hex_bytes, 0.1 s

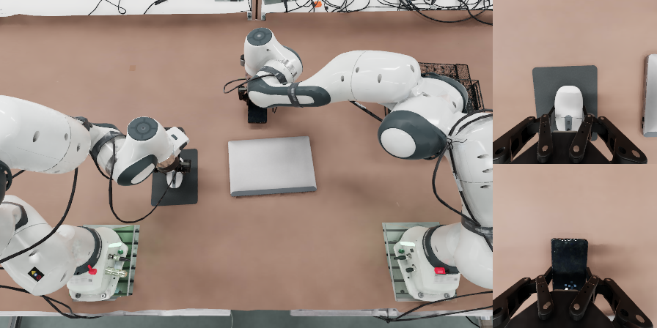R 32 991 588, 1 100 1, 100 -1 -1, 73. L -261 985 307, -1 100 0, 100 1 0, 58. Camera 1022, -1 95 32, 100 1 0

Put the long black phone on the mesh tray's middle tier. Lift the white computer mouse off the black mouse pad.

826891779800800800A3488678B7B2800800800CD7
